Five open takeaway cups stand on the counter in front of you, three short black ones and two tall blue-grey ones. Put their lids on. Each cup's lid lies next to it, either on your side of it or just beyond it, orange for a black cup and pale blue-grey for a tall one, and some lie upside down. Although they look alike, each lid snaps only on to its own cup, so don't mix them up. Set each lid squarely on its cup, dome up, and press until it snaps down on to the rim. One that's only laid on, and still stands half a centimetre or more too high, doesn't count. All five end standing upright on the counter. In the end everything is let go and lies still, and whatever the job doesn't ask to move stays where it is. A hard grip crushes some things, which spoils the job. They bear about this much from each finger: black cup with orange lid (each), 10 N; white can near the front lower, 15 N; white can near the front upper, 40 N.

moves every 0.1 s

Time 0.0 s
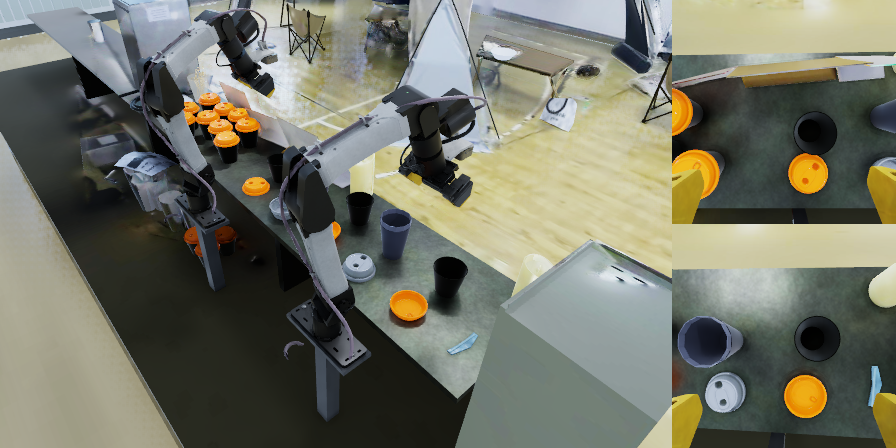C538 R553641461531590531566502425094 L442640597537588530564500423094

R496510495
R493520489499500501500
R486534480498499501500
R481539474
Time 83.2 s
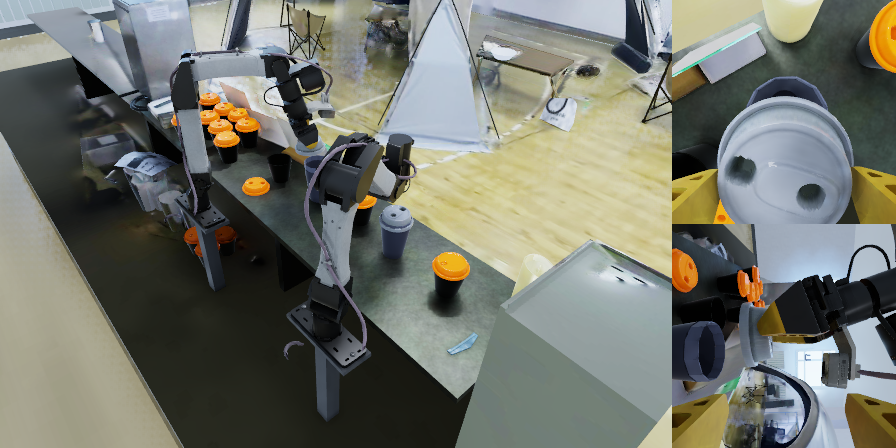C538 R502654529424500565501400501064 L480662558529595508529499404071

R501505499 L503506500501497501500
R501504499 L503505500
R501504500 L503506500
R500503500 L502505500
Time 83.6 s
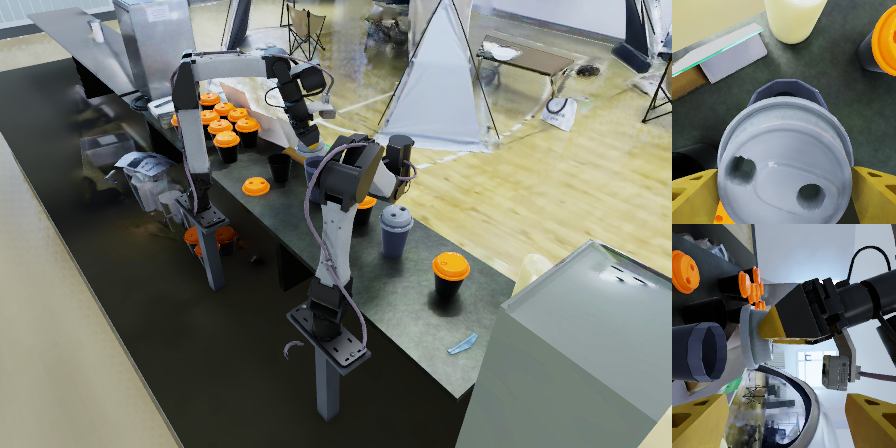C538 R502654528424500565501400502064 L481663558529595509530500405071

R500503501 L500504500
R500503501 L500502500
R500502501
R501502501
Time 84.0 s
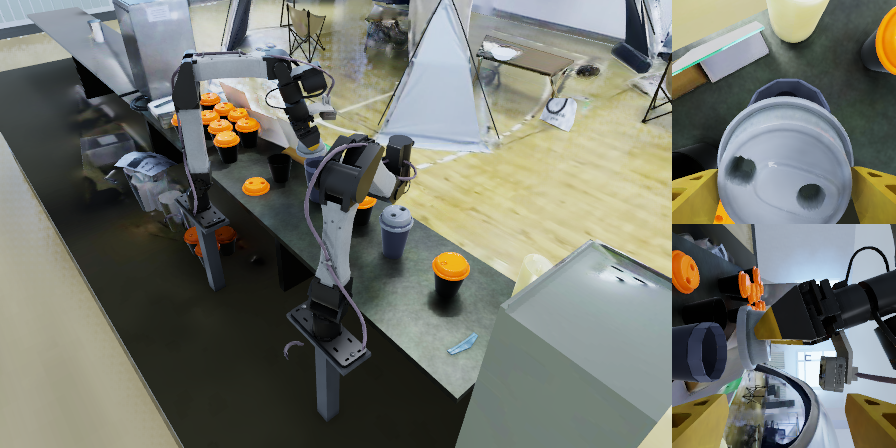C538 R502654528424500565501400502064 L481664558528596509531500405071

R500502501
R500502501
R501502501
R500502501
R500502501
R500502501
R501502501 L508506501
R501502501 L516513503
L513520502
L506524501
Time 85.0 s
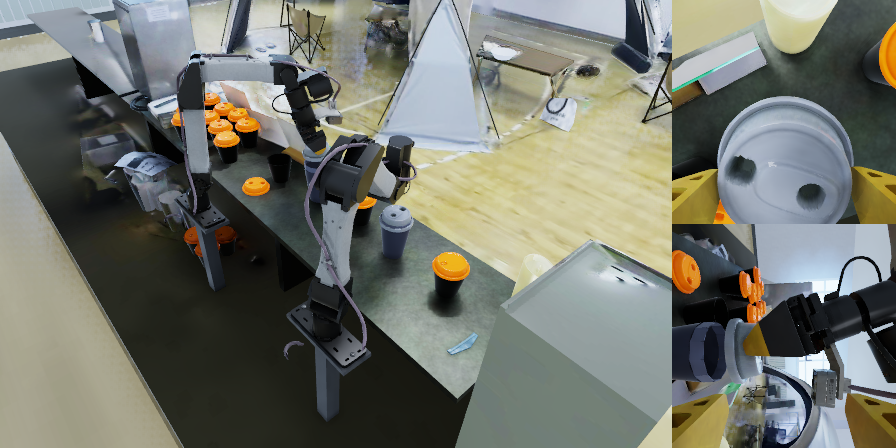C538 R502655528424501565501400502064 L486668559529595510531500405071

L499515500
L497507500
hold
hold
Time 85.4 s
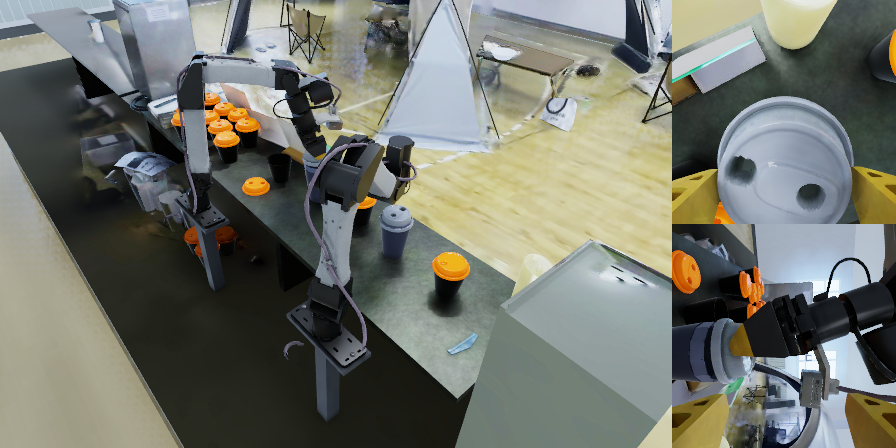C538 R502655528424501565501400502064 L485672559528596509531500405071

hold
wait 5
L500501500
L500505500
L499509500
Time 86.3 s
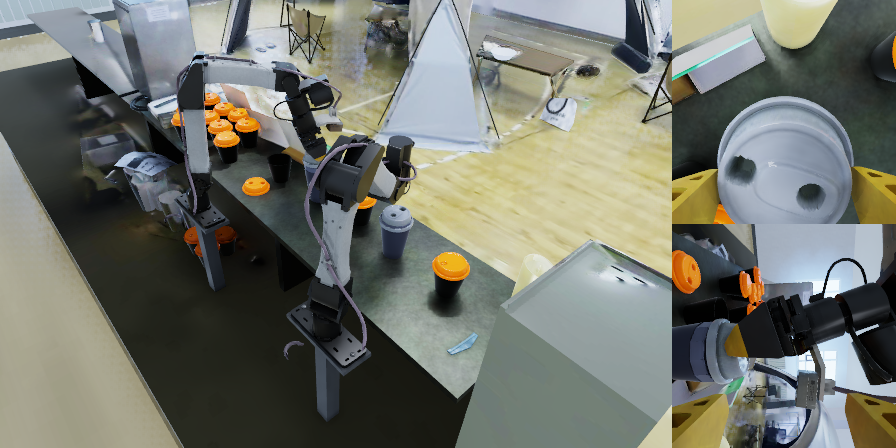C538 R502655528424501565501400502064 L485673559528596509531500405071

L499511500
L497516499500500501500
L495520499500500502500
L493524498499500503500
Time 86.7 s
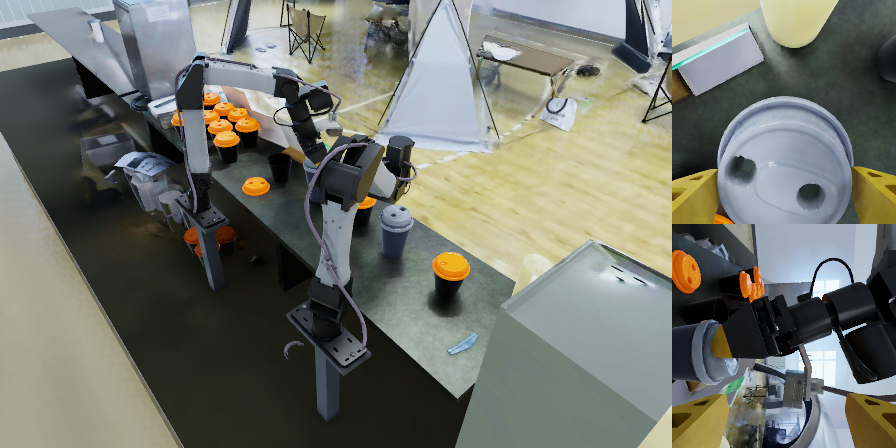C538 R502655528424501565501400502064 L485677559530595510531500405071

L491529498499500506500
L490533497498500509500
L489535497498500510500
L490532497497500510500
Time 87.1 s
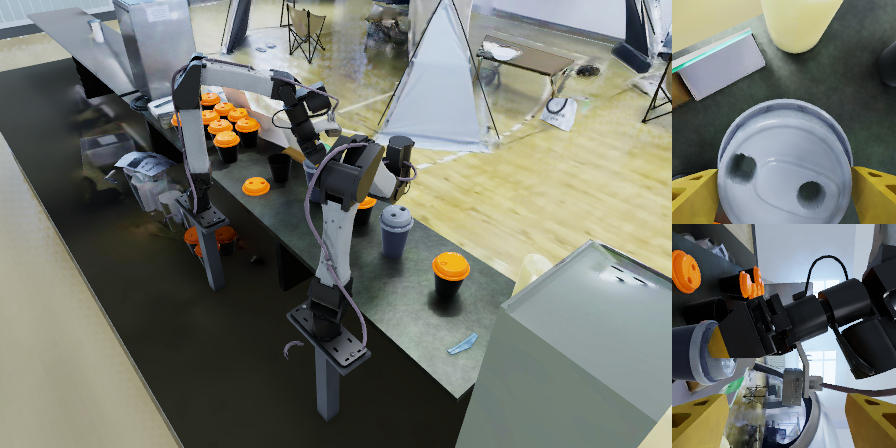C538 R502655528424501565501400502064 L486678559533594511531501405072

L488532496497500511500
L488532496497500512500
L488532496497500512500
L490523497498500510500
L493514497498500509500
L495506498498500507500
L498498499499500505500
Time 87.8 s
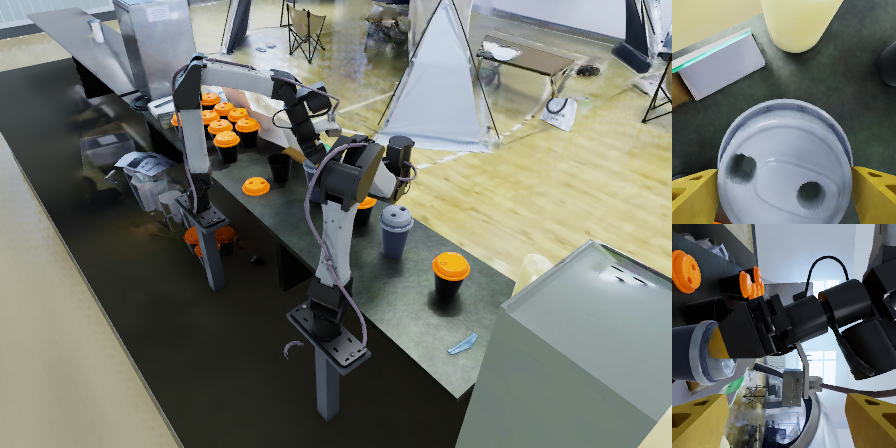C538 R502655528424501565501400502064 L485678559531594511531501405072

L498498499499500504500
hold
L503499499
L503499499
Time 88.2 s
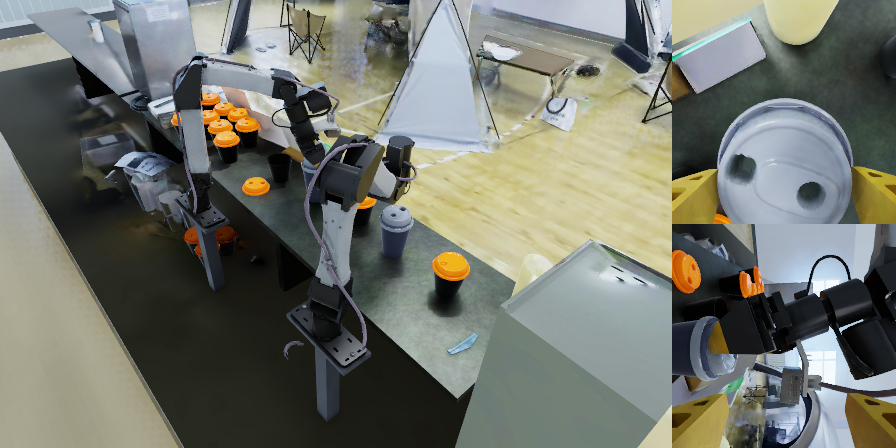C538 R502655528424501565501400502064 L484678559529595510531501405072

L502499499
L502499499
L502499499
hold
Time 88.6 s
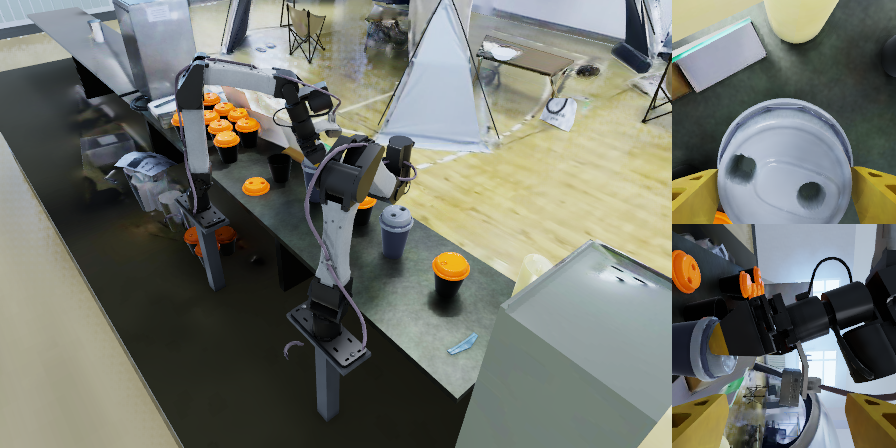C538 R502655528424501565501400502064 L485678559528596510531501405072

hold
hold
hold
L500499500500500500522
L500498500500500500522
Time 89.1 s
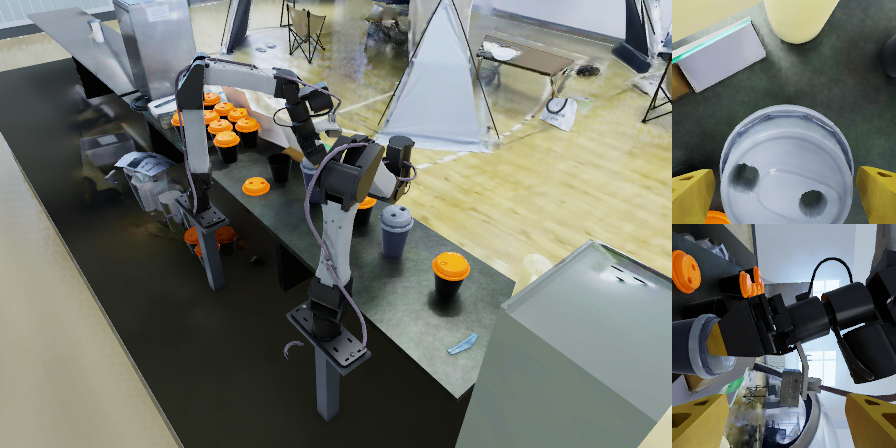C538 R502655528424501565501400502064 L485677559527596510531501405087

L499494500500500500513
L499491500
L497478499
L495467499
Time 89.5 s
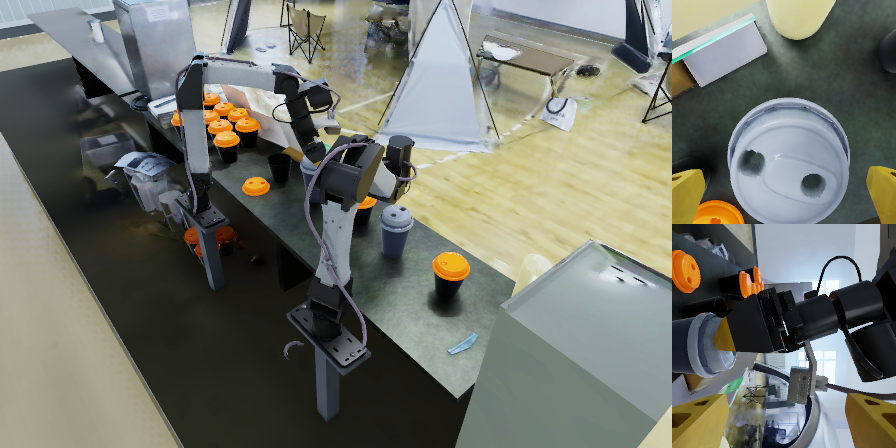C538 R502655529424501565501400502064 L483673559525596510531502405093

L476471506500496498500
L457482513500493498500
L438503518500489499500
L429520522499486500500
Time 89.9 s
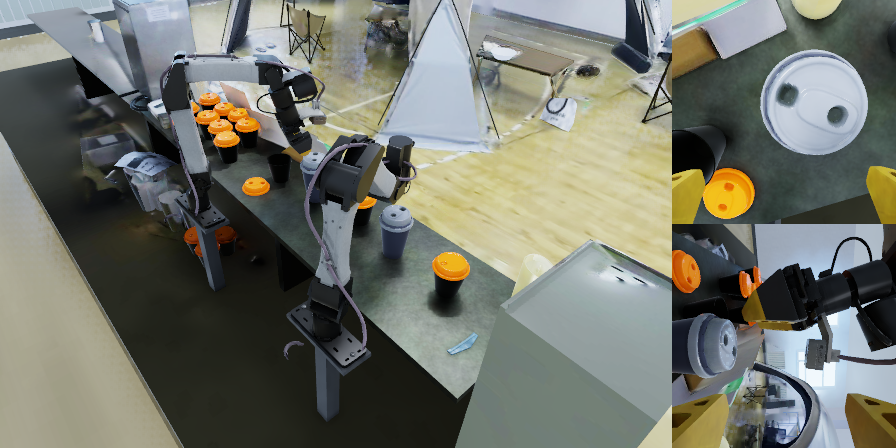C538 R502655529424501565501400502064 L470669562525596512537501407093

L429534522499485501500
L431539521499486501500
L432539519499487501500
L433539518499488501500
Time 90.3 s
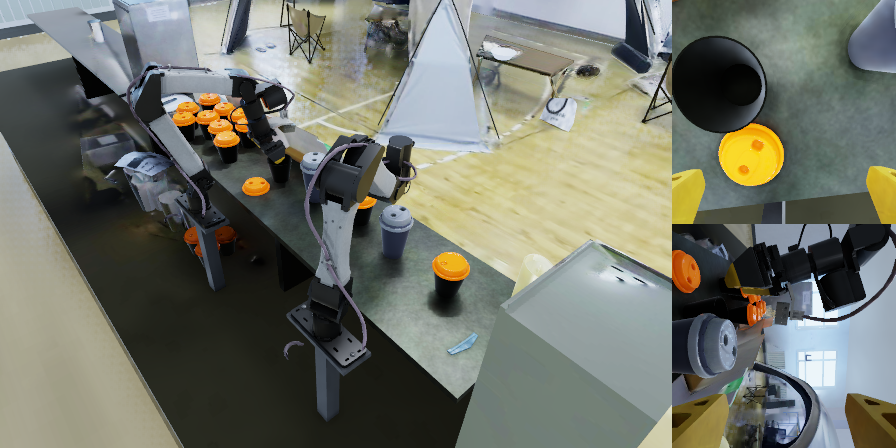C538 R502655529424501565501400502064 L447681570521597515555502416093

L445540514499491501500
L456541510499495500500
L474537504
L485532499
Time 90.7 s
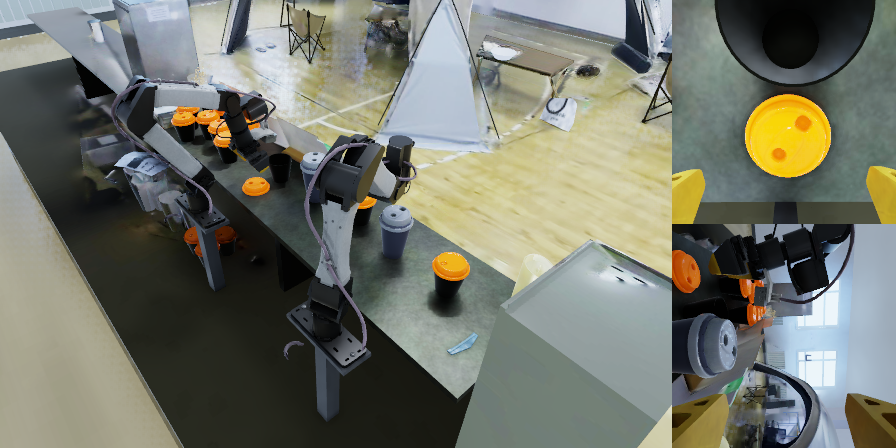C538 R502655529424501565501400502064 L434693574519597517562502422093

L494520497499503500500
L495512496
L496507498
L496507498
L496507497
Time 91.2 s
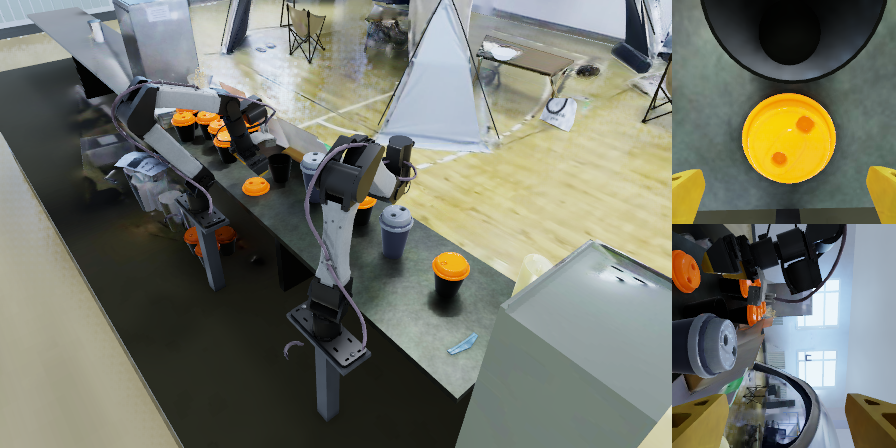C538 R502655529424501565501400502064 L434695574519597516561502421093

L496507497
L497504498
hold
hold
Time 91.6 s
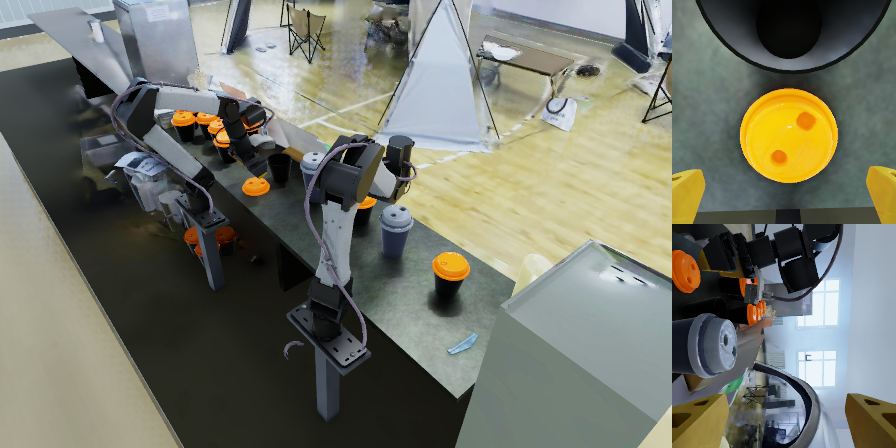C538 R502655529424501565501400502064 L433696573519597516561501420093

hold
hold
hold
L501509500
L503519500
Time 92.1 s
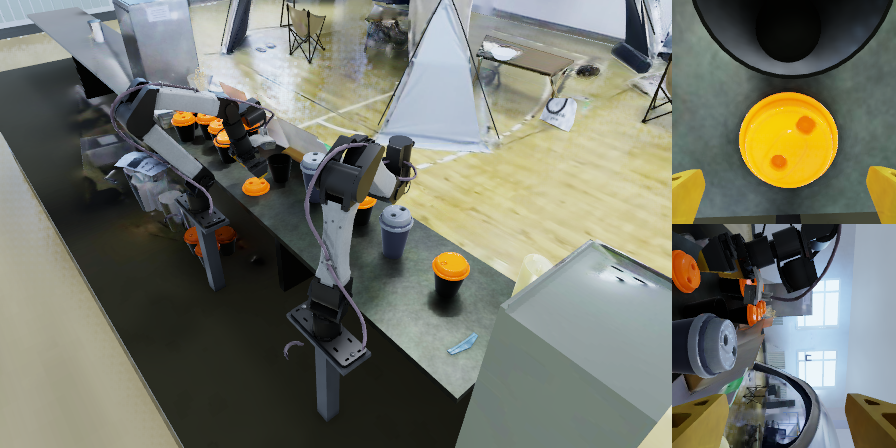C538 R502655529424501565501400502064 L434698574521596517560501420093

L501525498
L499528497498499502500
L498525497498499502495
L498522497498499502495
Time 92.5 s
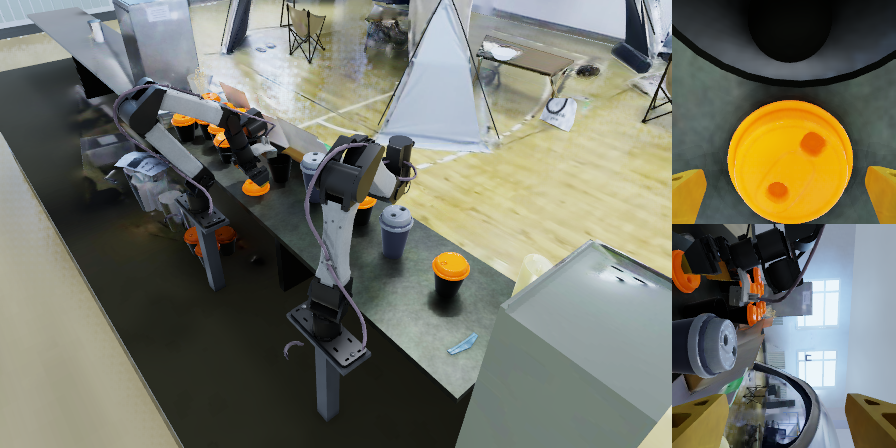C538 R502655529424501565501400502064 L434706574521596517560501420090

L498514497498499502495
L499508497498499502495
L500504498498499502495
L500503498498499501495
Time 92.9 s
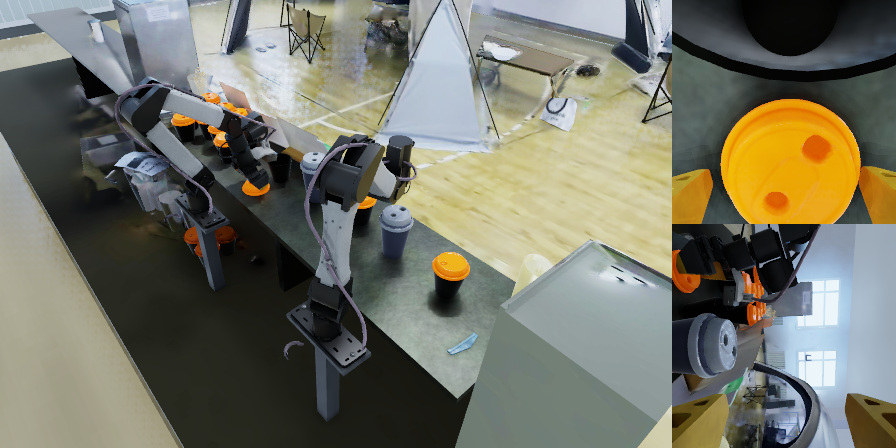C538 R502655529424501565501400502064 L434708574520597516560501420083

L500502498499499501495
L500502499499499501495
L499501500499499501495
L499501500500500502495
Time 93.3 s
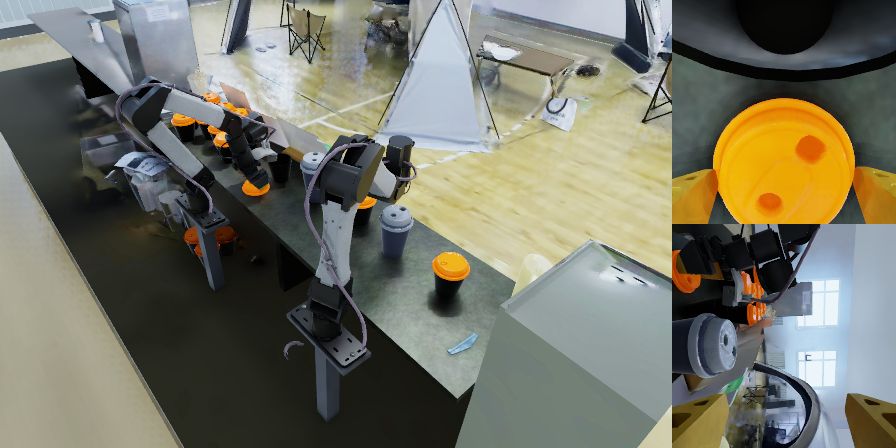C538 R502655529424501565501400502064 L434709573521597515561499421077

L499500501501500501495
L499500501501500501495
L495489498501500501495
L492479495501500501508
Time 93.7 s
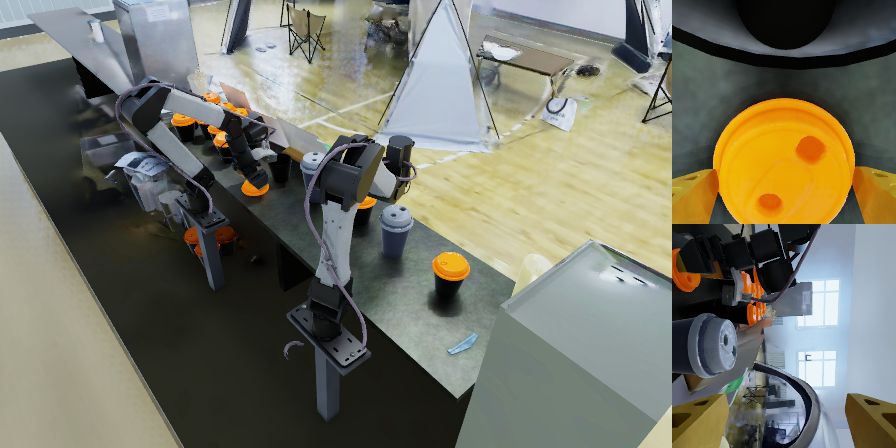C538 R502655529424501565501400502064 L432708572518597513561499421076

L494456497
L503436503504500496500
L515421512505500494500
L519417515505500494500
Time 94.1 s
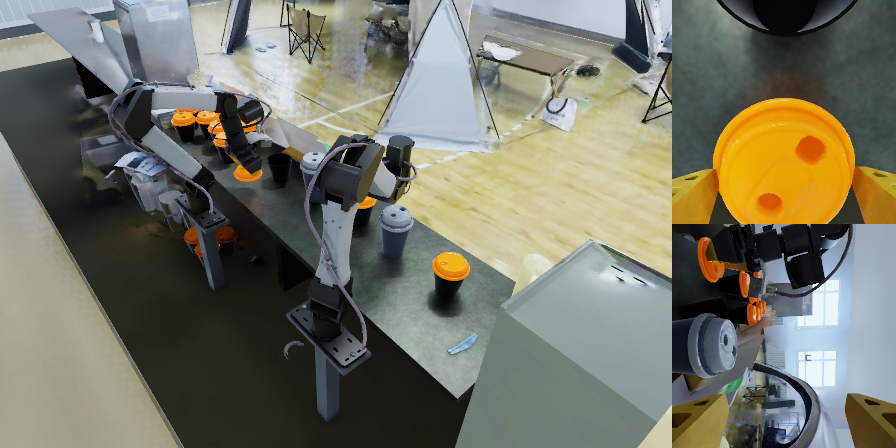C538 R502655529424501565501400502064 L431690571516598512561500421076

L534429526504500495500
L547444535504500496500
L549467536502500498500
L544485532
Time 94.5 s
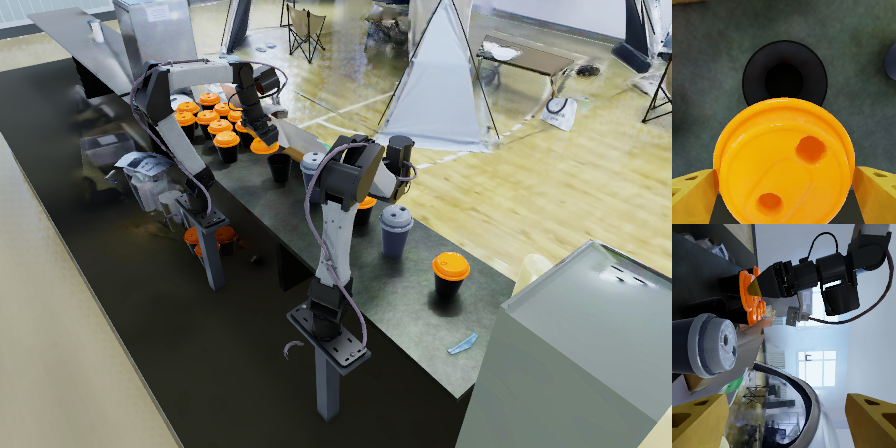C538 R502655529424501565501400502064 L445675581517598513561500421076

L527498520
L516506512503500497500
L506504504503500497500
L501503500
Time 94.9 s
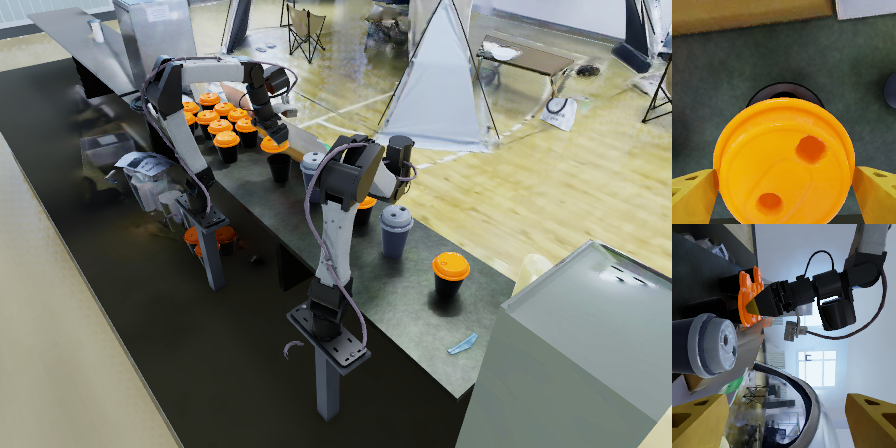C538 R502655529424501565501400502064 L450677586519597515561500421076

hold
hold
hold
hold
hold
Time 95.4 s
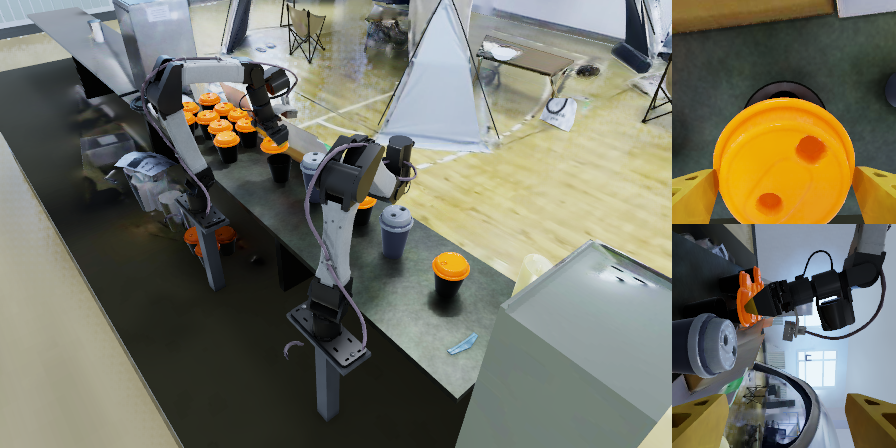C538 R502655529424501565501400502064 L450677585519597515562500421076

L499498500
L500497500
L500497500
hold
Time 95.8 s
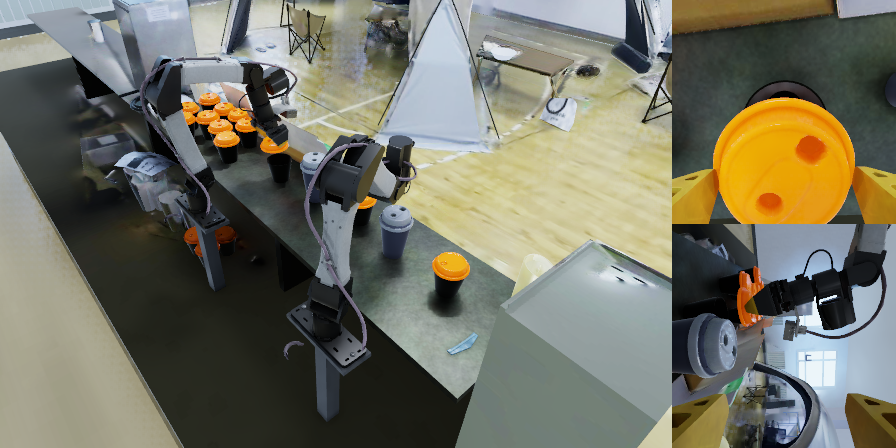C538 R502655529424501565501400502064 L450677585519597515562500421076

hold
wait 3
L505501504499501501500
L510502507
L510506507
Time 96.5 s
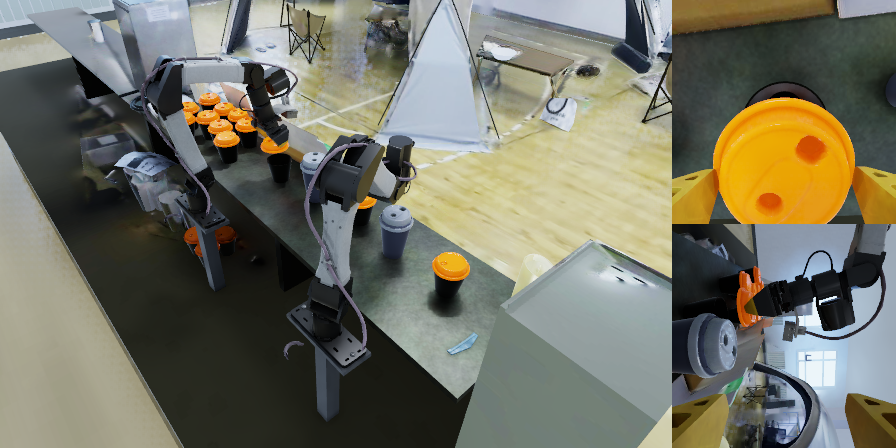C538 R502655529424501565501400502064 L451677586519597515562500421076

L509509506
L506512504
L502518502
L499524499497500504500
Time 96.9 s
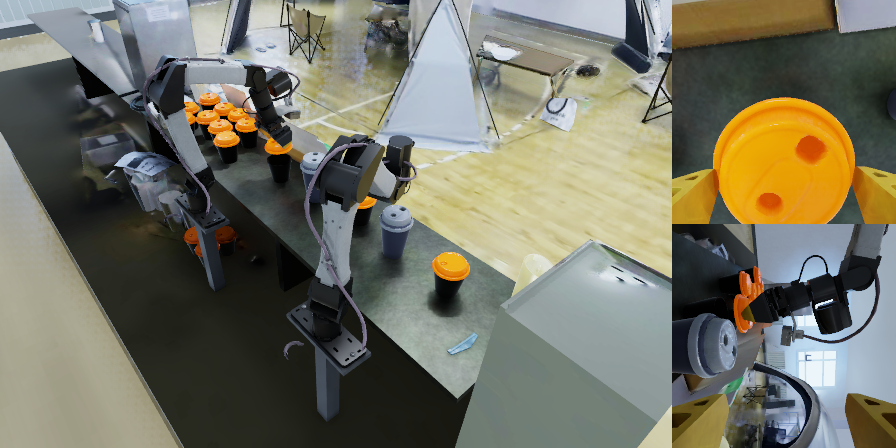C538 R502655529424501565501400502064 L453679588521596517561500421076

L498526498497500504500
L499526499497500503500
L498527499497500503500
L496527497497500504500
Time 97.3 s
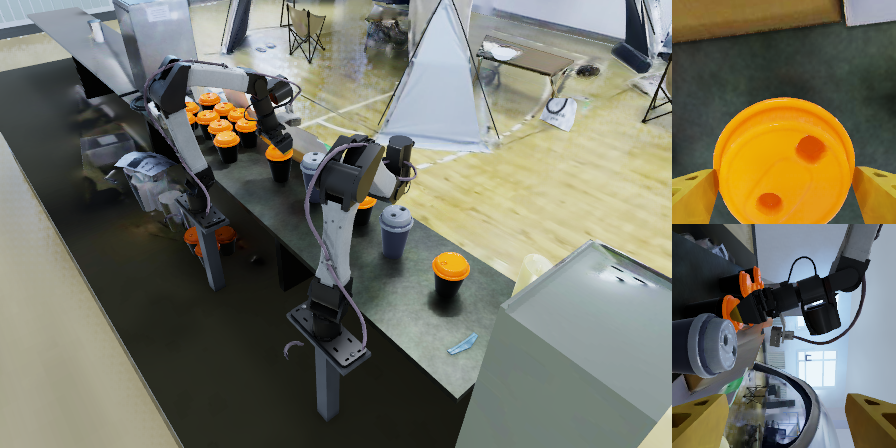C538 R502655529424501565501400502064 L453686588521596516561500421076

L494528495496500505500
L493527495496500505500
L492526495495500506500
L491526493494500507500
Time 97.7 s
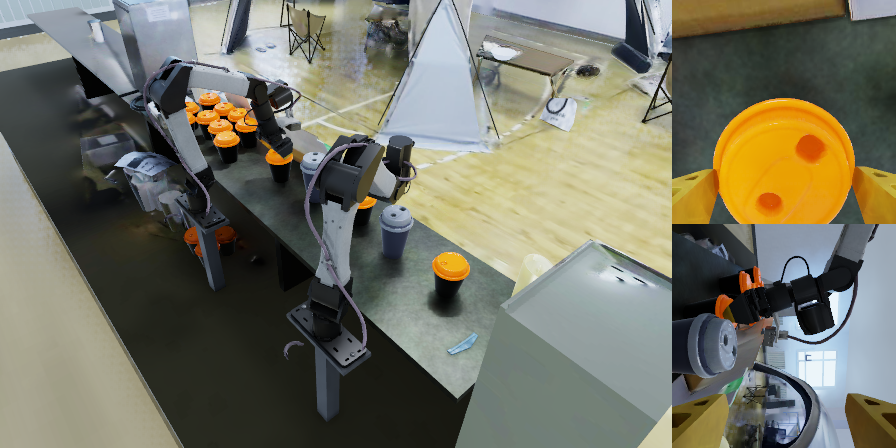C538 R502655529424501565501400502064 L453689587521596517561500421076

L490528493494500507500
L490527493494500507500
L490523493494500507500
L490523493494500507500
L490523493494500507500
L492517495495500506500
L494511496495500505500
L496506497496500504500
L498501499497500503500
L499500500497500503500
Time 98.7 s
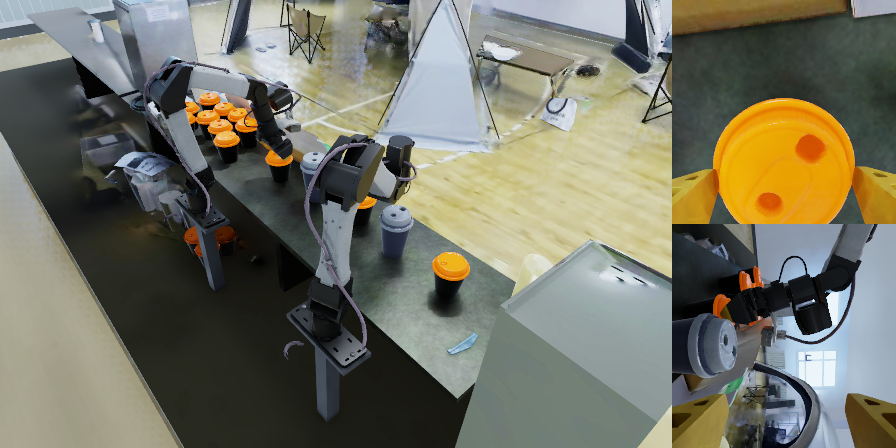C538 R502655529424501565501400502064 L453690587521596516561500421076

L499501500497500503500
hold
L501501501
L501501501
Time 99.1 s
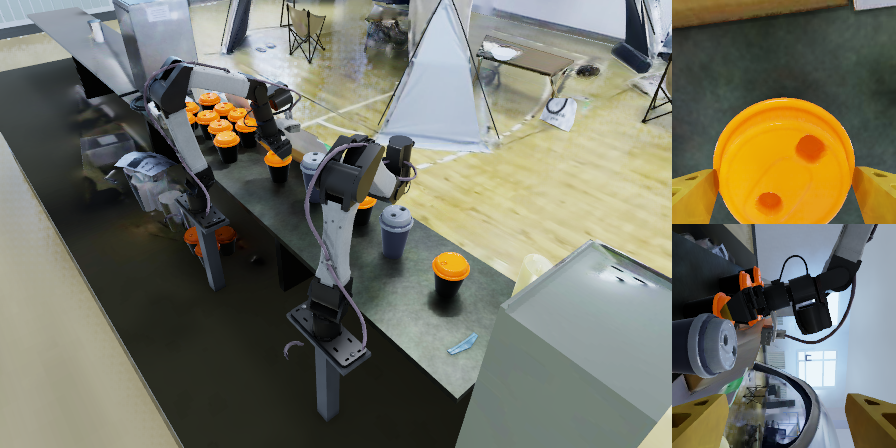C538 R502655529424501565501400502064 L452690587519597515561500421076

L501501502
L501501502
hold
hold
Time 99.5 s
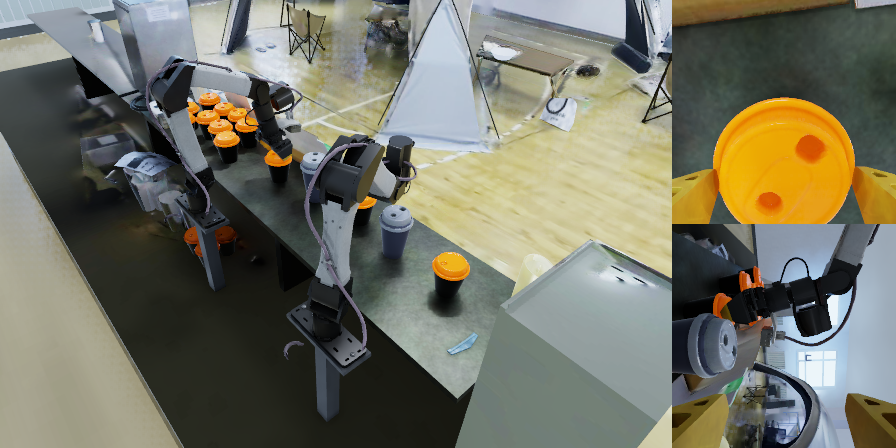C538 R502655529424501565501400502064 L452690587518597514561500421076

hold
hold
hold
L500500499500500500518
L500498499500500500518
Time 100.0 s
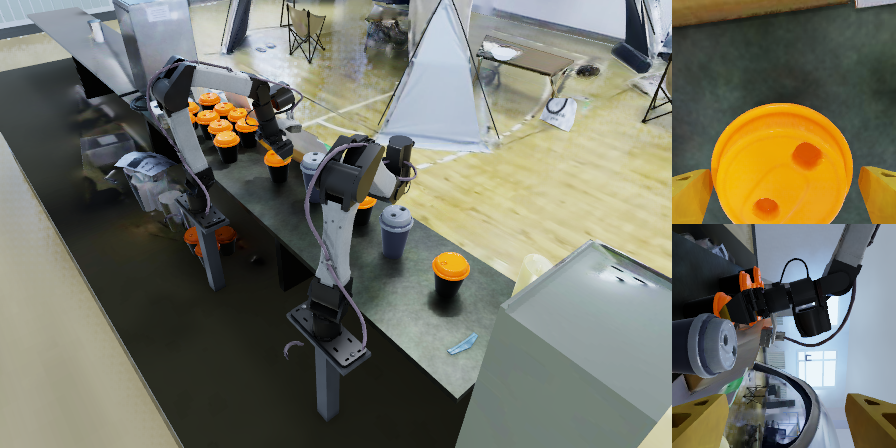C538 R502655529424501565501400502064 L453690587517597514561501421088

L499494499500500499510
L499490499
L499478499
L499467499
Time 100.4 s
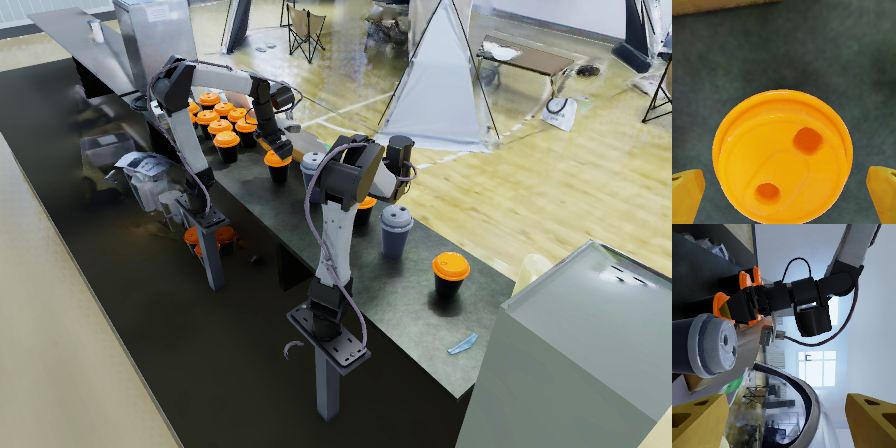C538 R502655529424501565501400502064 L451688586515598512561501420093

L500460500502500496500
L500459499503500496500
L501468500503500495500
L501479501503499495500
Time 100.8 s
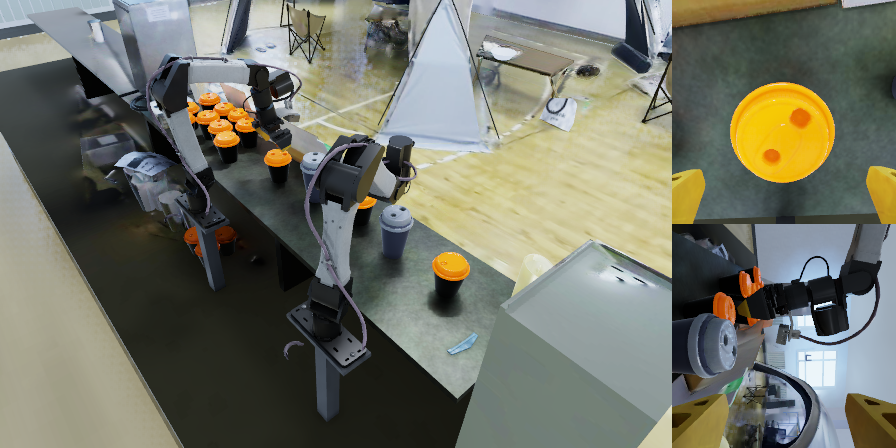C538 R502655529424501565501400502064 L451680586515598512560501420093

L500487500503499496500
L499489499502499497500
L500489499502499497500
L500489500502499496500
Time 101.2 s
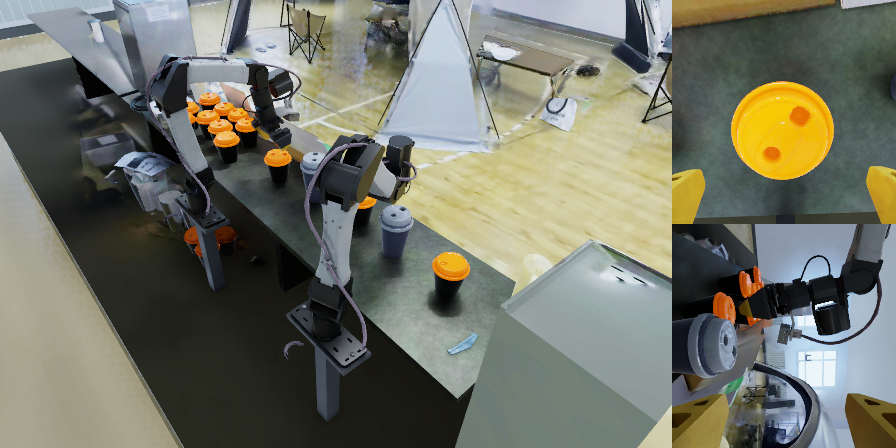C538 R502655529424501565501400502064 L451679586515598512560501420093

L500490500502499496500
L500494500
L501498500
hold
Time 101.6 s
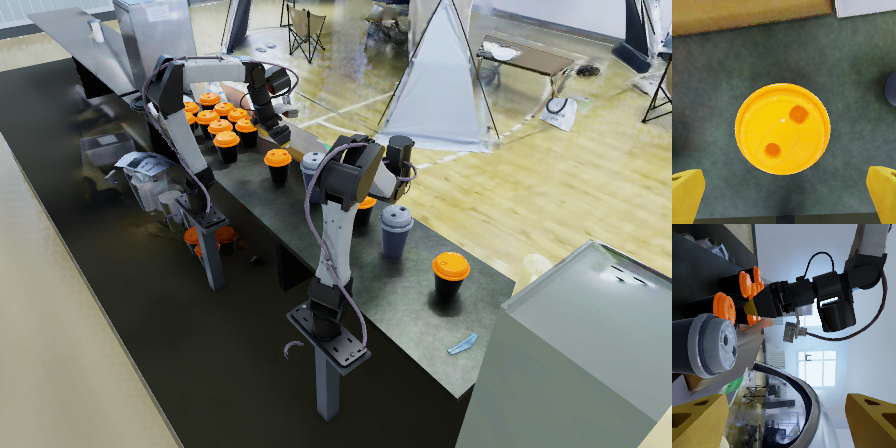C538 R502655529424501565501400502064 L451676586518597514560501420093

hold
hold
hold
hold
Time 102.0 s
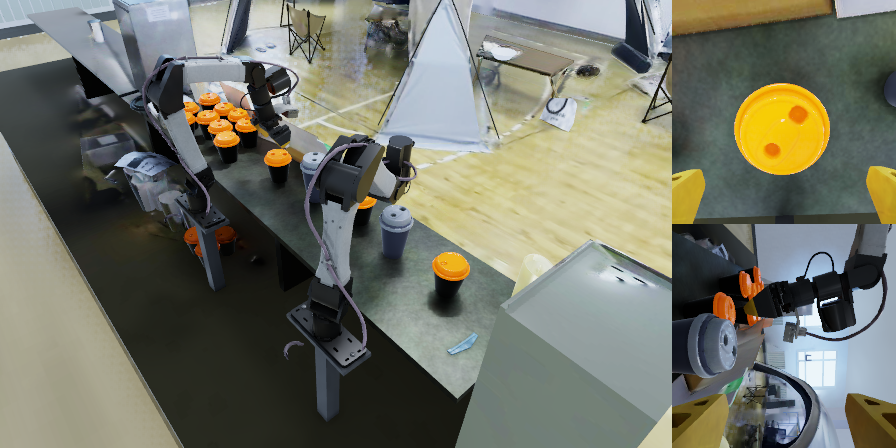C538 R502655529424501565501400502064 L451676586518597514561500421093

hold
hold
hold
hold
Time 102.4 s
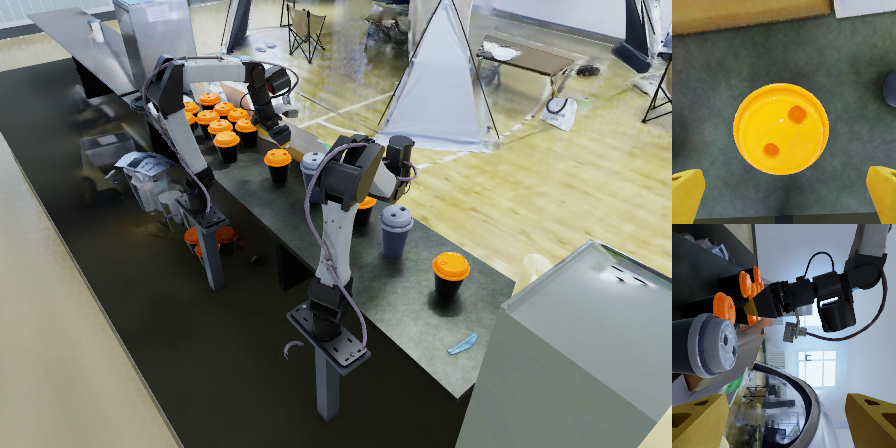C538 R502655529424501565501400502064 L451676585518597514561500421093

hold
hold
hold
hold
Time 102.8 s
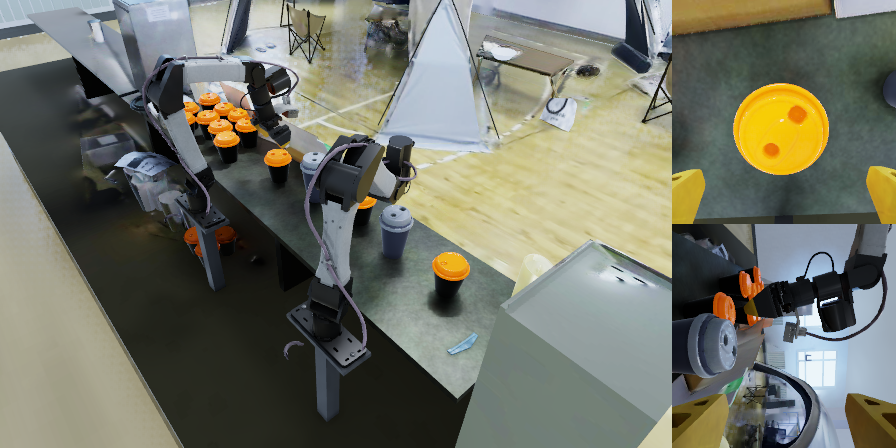C538 R502655529424501565501400502064 L451676585518597514561500421093

done
